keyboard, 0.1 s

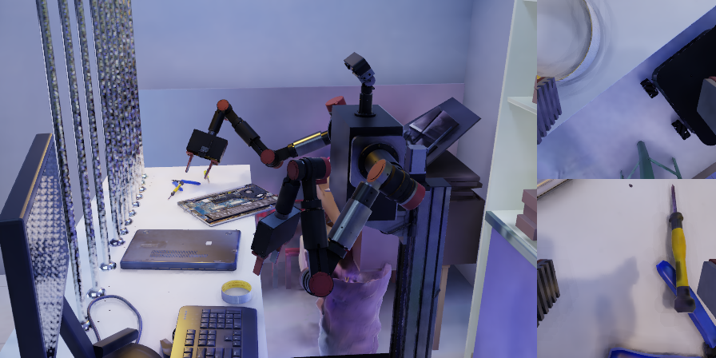R -279 731 2080, -33 78 -53, -94 -29 18, 70. L -7 724 1330, -25 95 17, 56 0 83, 70. Base. Head 0 37. Camera 803, 0 34 94, 100 0 0

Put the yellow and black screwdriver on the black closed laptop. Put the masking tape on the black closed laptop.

B 5 1 -0.1
